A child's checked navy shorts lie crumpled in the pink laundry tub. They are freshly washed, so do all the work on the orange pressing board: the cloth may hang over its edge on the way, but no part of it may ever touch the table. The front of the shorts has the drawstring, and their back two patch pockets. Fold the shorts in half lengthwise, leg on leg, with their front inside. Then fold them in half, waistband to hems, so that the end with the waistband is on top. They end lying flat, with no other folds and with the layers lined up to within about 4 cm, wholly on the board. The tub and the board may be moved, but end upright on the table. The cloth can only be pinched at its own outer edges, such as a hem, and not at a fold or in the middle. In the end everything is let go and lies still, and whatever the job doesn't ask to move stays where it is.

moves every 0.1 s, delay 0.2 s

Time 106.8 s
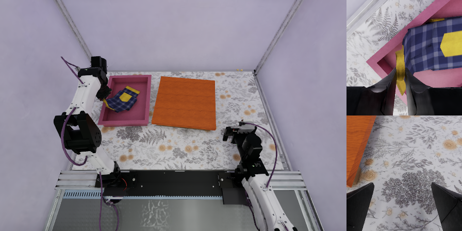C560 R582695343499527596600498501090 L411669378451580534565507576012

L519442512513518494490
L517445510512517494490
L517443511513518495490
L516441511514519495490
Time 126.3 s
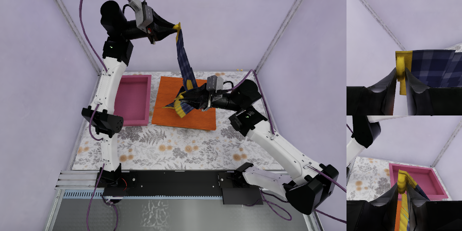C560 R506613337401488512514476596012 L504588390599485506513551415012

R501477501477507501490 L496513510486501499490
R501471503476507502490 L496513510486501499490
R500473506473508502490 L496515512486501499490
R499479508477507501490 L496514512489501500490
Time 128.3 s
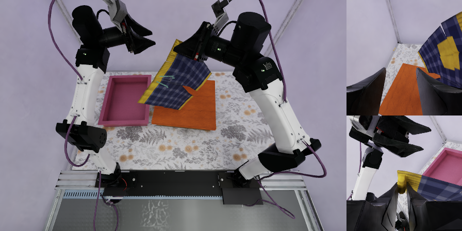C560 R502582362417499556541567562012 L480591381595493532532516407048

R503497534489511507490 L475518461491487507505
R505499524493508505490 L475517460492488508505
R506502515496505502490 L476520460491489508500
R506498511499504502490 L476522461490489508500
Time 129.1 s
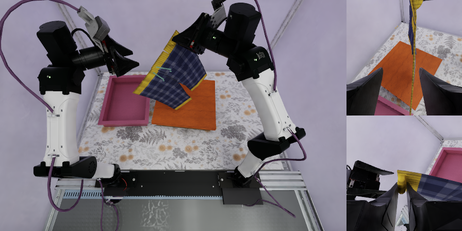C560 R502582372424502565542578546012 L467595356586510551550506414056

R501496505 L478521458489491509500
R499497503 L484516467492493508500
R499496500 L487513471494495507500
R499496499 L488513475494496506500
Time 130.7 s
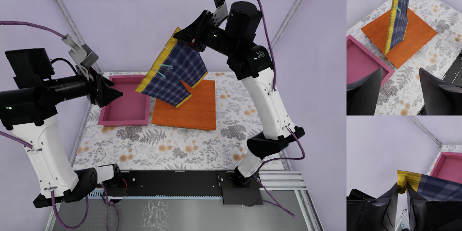C560 R503581374425500566542578547012 L456603332572533561566496425056

L499502497
L499502498
L499502498
L499502499
L500503500
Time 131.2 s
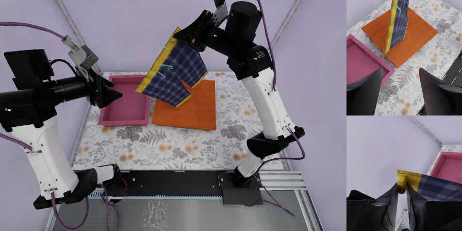C560 R503581374425500566542578547012 L455603331571533562566498425056

L500502501
L500502501
hold
hold
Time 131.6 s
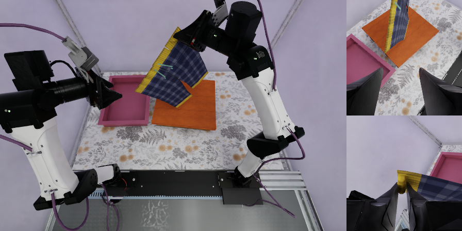C560 R503581374425500566542578547012 L455603331571533562566498425056

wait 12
L506506512499505501500
L512511525499510502500
L517516536498514503500
L519518544499517504500
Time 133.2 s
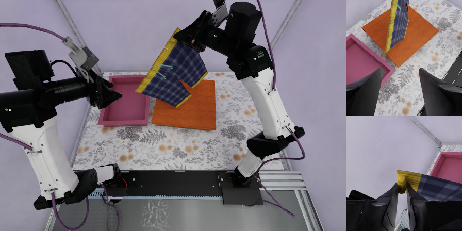C560 R503581374425500566542578547012 L456604332572534560565498424056

L519518547501517505500
L520512541504517504500
L524505530507515503500
L525498519510512502500
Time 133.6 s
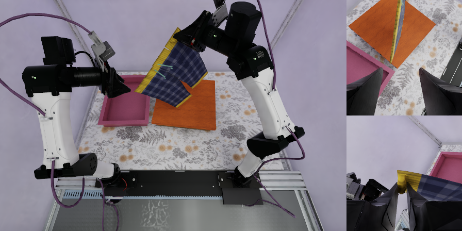C560 R503581374425500566542578547012 L460615349579543544553490416056

L525497514509510501500
L519495512509507500500
L516498513507504500500
L515500513506503500500
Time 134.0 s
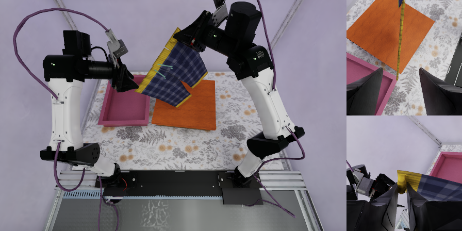C560 R503581374425500566542578547012 L466617353582543537544493411056

L515501510505502500500
L514501509504500500500
L511500509503499501500
L510498507503498501500
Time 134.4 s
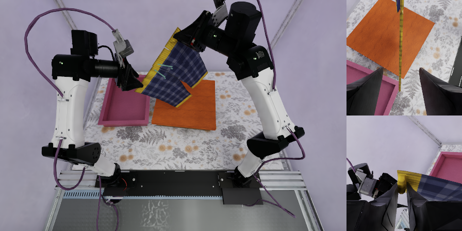C560 R503581374425500566542578547012 L469619356584542535541495409056

L510495506504499500500
L509497507504498500500
L507497505503498500500
L505496504503498500500
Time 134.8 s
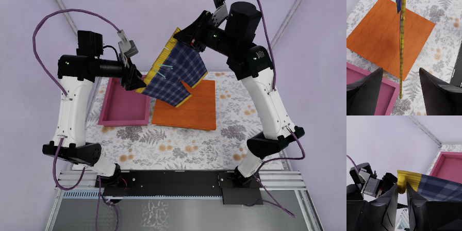C560 R503581374425500566542578547012 L472620357584542535541495409056

L503492502504499500500
L503492501504499500500
L502493500504499500500
L502492500504499500500
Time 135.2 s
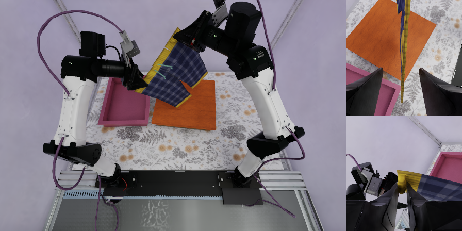C560 R503581374425501566542578547012 L473621358583542535541495409056

L502493500504499500500
L501494499
L501495498
L500497498
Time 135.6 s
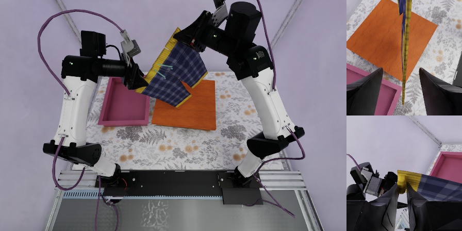C560 R503581374425501566542578547012 L473620359583542537542497409056

hold
L500502501
L500503501
L500503501
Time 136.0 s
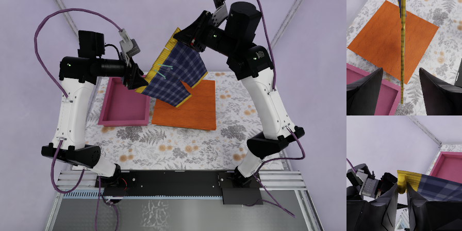C560 R503581374425501566542578547012 L473618358583541538542499409056

L500503501
L500502501
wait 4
L502500500499500500483
L503498499499500500483
L503498499499500500460
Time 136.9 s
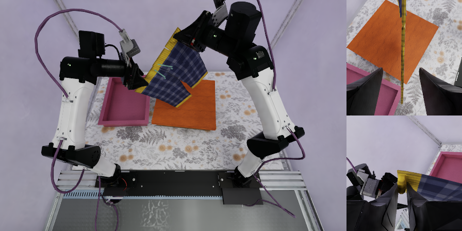C560 R503581374425500566542578547012 L473619358583541538542499409052

L502497499500500500460
L501496499500500500467
L500495498500500500489
L500495498500500500489
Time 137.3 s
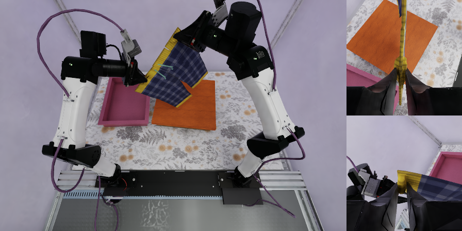C560 R503581374425500566542578547012 L474619358583541537542498409012

L500496498500500500489
L500497498
hold
hold
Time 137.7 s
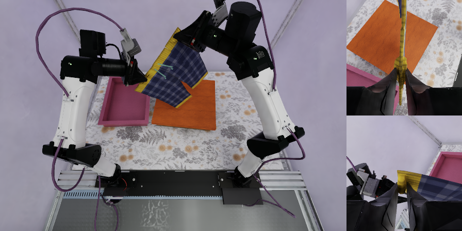C560 R503581374425500566542578547012 L474618358583541538542498409012

hold
hold
hold
hold
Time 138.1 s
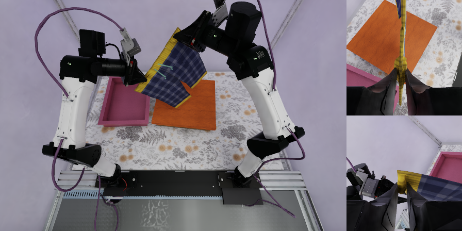C560 R503581374425500566542578547012 L474618358583541537542498409012

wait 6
R503501490
R506502480
R506506467
R504502458503500502490
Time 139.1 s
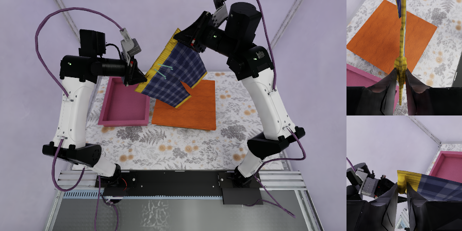C560 R503584373425503566543578545012 L474618358583541538542497409012

R502499461504500503490
R492503463505500503490
R486510470504500503490
R482517478503501502490
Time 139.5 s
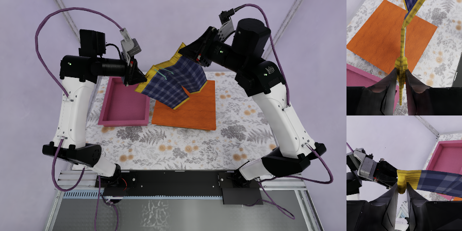C560 R507586359425503566543578545012 L474618358583541538542497409012

R477523484502501502490
R475522488503502502490
R479514494503503503490
R486503499503503503525
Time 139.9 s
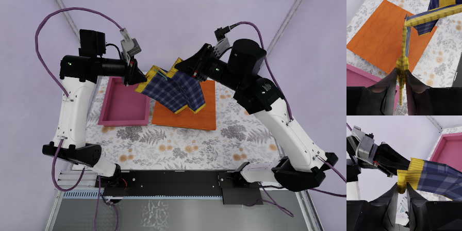C560 R502595350424504565543578546012 L474618358583541538542497409012

R494492504504503504525
R496489504504502504523
R496493502503501503500
R495496502
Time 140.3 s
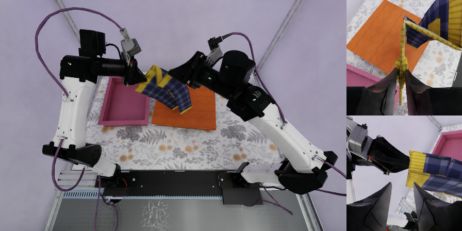C560 R499597349425503566543578546035 L474618358583541538542497409012

R495499501
R495501501
R504502494
R513502487
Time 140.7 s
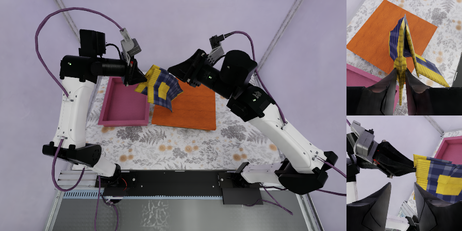C560 R499595349426499567542577548035 L474618358583541538542497409012

R525502479499501498500
R536497471500501497500
R539497470500502496500
R541508476502503489500 L500499498501498497490
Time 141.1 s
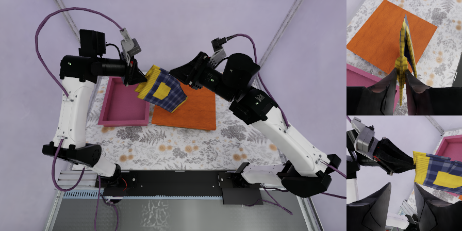C560 R503594345426498567541577548035 L474618358583541538542497409012

R540523483503504482500 L500498496501496493490
R529531495501504481500 L500498496501496493490
R529539501501505477500 L500492492502493488490
R531542502502505475500 L501486491503490483490
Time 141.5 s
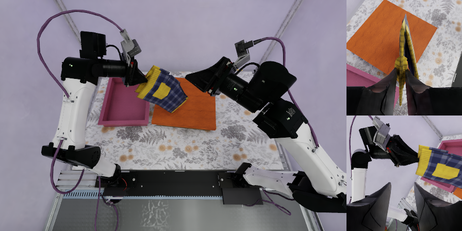C560 R515591336427497569547571553035 L474620357583540539545494411012

R525538502501504479500 L500489493502492485490
R530538499502504478500 L500484494502490482490
R533536497503504477500 L499480498502488480490
R528532499501503481500 L498490499500490483490
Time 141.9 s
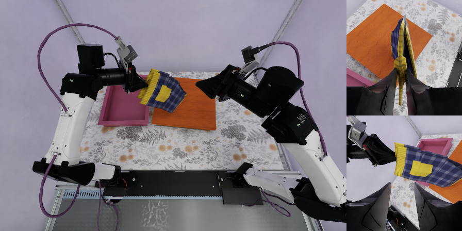C560 R523598337432505573561559553035 L475619353584530545551488415012

R530534498501504479500 L497488498499488482490
R532536497501503477500 L496484500499486481490
R525534498499502480500 L495489501499488484490
R530535497499503479500 L495489499498487483490
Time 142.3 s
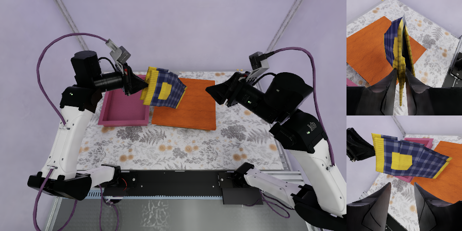C560 R533604337438512577572545552035 L476618351583518552555476420012

R531536495499503478500 L495488500497486481490
R526533496499502480500 L495492501497487484490
R530535495498502479500 L495493499496487483490
R532535495498503478500 L495491499496486482490
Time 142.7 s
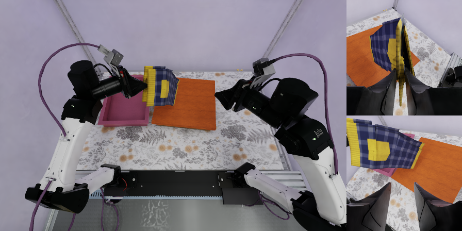C560 R543611336445519581582530548035 L476617348580509560558462428012

R528531496497502481500 L496495500497488484490
R529535495496502479500 L495496498495488483490
R530536495496502479500 L494495499495487482490
R526533495495502482500 L494497501495488484490
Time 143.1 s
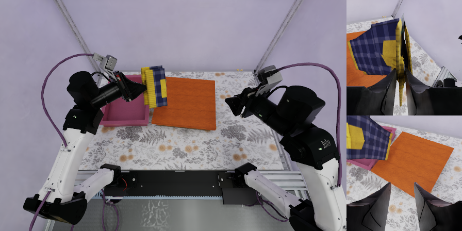C560 R553616335453524585588515545035 L477616346575502566558450436012

R516525494495500487500 L495498499493487482490
R505516495495498492500 L494498500492486480490
R501513496495498496500 L493502499489485478490
R500511496495498497500 L492504499488485477490
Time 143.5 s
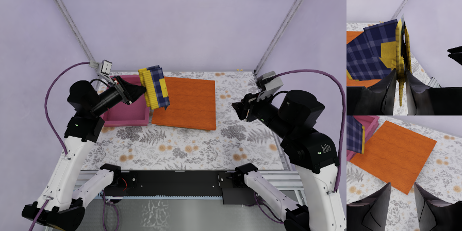C560 R560621335460530587591502541035 L477616343569497572554436445012

R500511497495499498500 L491503500486484477490
R500511497495499499500 L491504501485484477490
R500509497495499499500 L490506501483484478490
R500507498496499500500 L489510501481484479490
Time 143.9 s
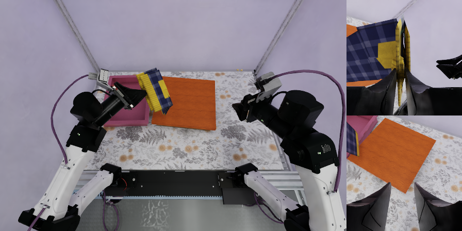C560 R560622334460532586591501542035 L478616340561495579544420460012

R499504499 L489514502478484479490
L489518502477484480490
R499500501 L490517505482487486490
R499499502 L489518505483487487490
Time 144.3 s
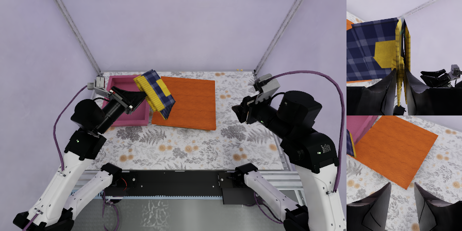C560 R560624333459535584590502543035 L478614337553497585530407478012

R500498502 L489518505483487487490
R500498501 L491517503485488488490
R500498501 L492515501485489486490
R500497500 L490515501485488485490
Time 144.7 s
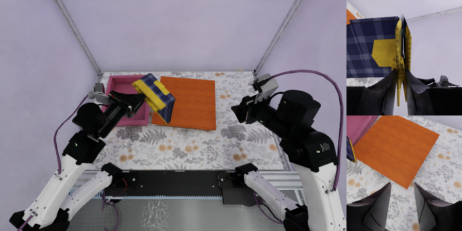C560 R560625334459536584590503543035 L477616337547504588518402494012

R500497500 L490514502487489487490
R500497500 L491513503490490492490
R500497500 L491512506494492496490
R500497500 L492511506496493499490
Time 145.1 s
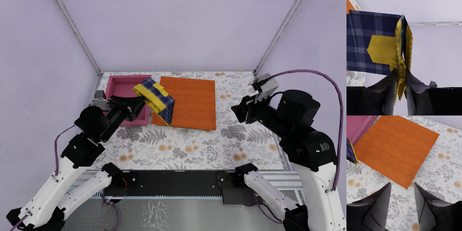C560 R560625334459536584590503543035 L477616336543508590505400507012

R500497500 L493509506498495500490
R500497500 L494508505499496501490
R501497500 L496507504499497501490
R501497500 L498505502
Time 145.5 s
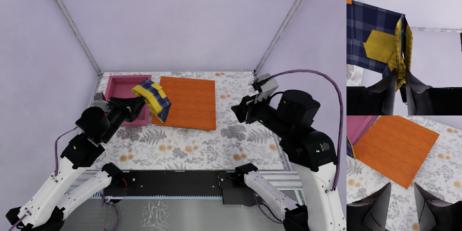C560 R560625334459536584590503543035 L476618336540511591503401510012

R501498500 L498501501
R500498500
R500498500
R500498500
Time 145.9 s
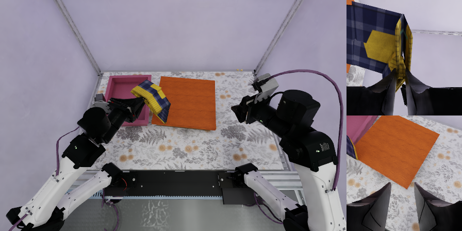C560 R560625334459536584590503543035 L475619337538511592504401511012

R500498500
R500498500
hold
hold
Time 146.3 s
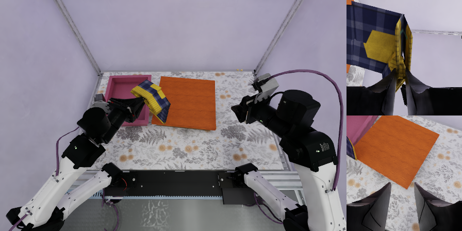C560 R560624334459535584590503543035 L475619337538511592504401511012

hold
hold
hold
hold
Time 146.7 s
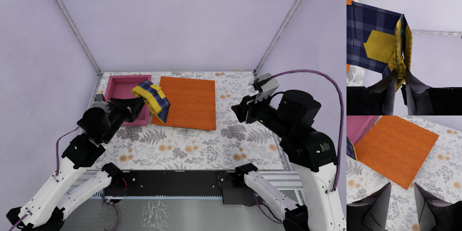C560 R560624334459535584590502543035 L475619337538511592504401511012

L510505511
L520509521
L526512529
L531513534
L531508534503499498490
L528501530505499497490
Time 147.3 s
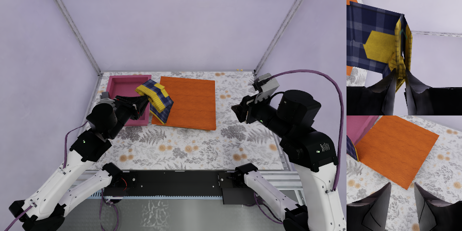C560 R560624334459535584590502543035 L481625345538516591507401515012

L528499530506499496490
L528501531506499496490
L527500530506499495490
L529502530506499496490
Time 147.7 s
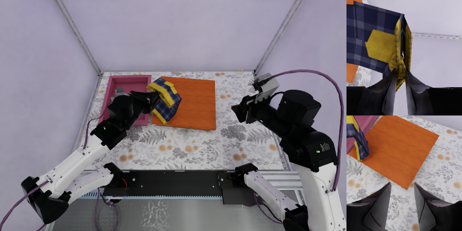C560 R560624334459535584590502543035 L490631355538518591508402516012

L529503531505499496490
L530501530506499495490
L530499531506500495490
L531493531507500494490
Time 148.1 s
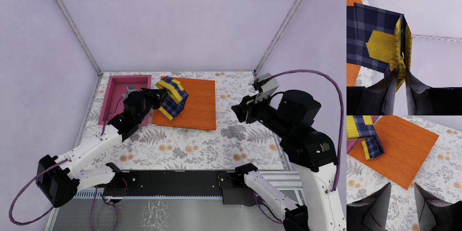C560 R560624334459535584590502543035 L498640365537520591510402518012

L531488531508500493490
L532489531508500493490
L532493530508500494490
L531496529507500494490
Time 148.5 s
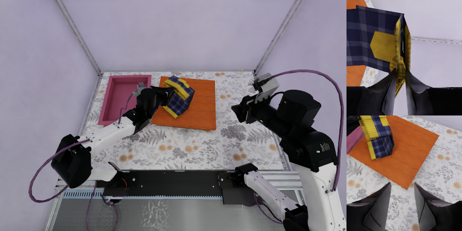C560 R560624334459535584590502543035 L506647374537520591510402517012

L531498529507499494490
L531499529507499494490
L531499529507499494490
L531501529507500495490
